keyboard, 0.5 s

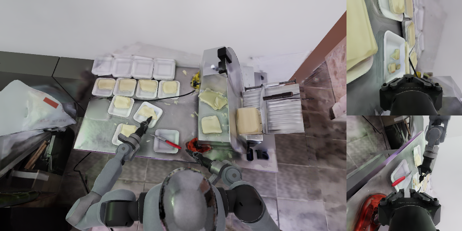R 74 1184 283, -68 50 54, -39 -87 31, 15. L -146 1248 519, 42 33 85, 15 -95 29, 1. Camera 1306, 0 92 39, 100 1 0

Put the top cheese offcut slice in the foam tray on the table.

L> f12 z15
